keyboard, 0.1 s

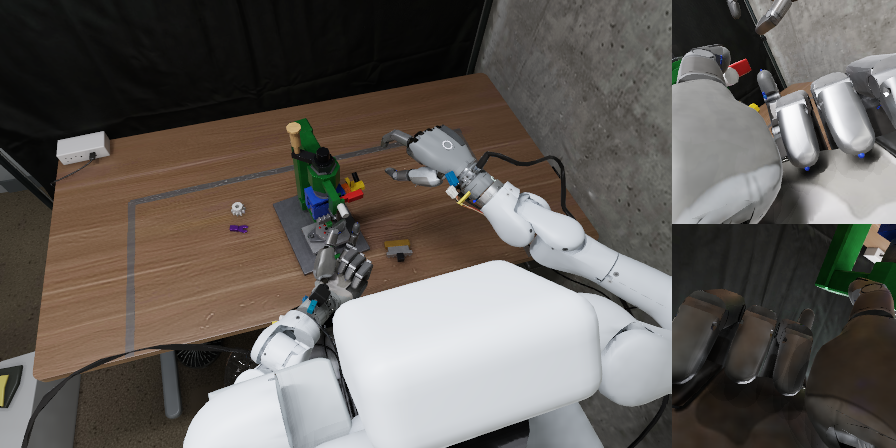R 109 661 588, -58 67 47, 17 67 -73, 40, tips -65 -137 234, -62 -189 234, -30 -144 134, -9 -147 131, 10 -154 122. L 27 713 454, 36 -61 70, 65 71 28, 30, tips -62 148 224, -60 187 225, -30 153 127, -9 155 124, 10 161 115. Camera 993, 0 84 54, 100 0 0

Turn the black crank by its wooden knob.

R> a14 r8 w5 k6 q3 l1 z3 L> z3
